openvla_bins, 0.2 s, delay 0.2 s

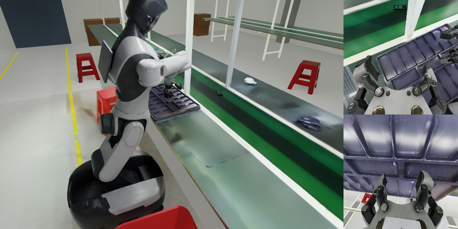R -31 -127 1738, -5 80 59, 47 54 -69, 84. L -68 -384 1883, 82 48 31, 2 52 -85, 121. Camera 856, 0 -86 -52

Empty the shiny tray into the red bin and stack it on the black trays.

136 113 101 128 127 129 255 128 128 128 128 128 128 255
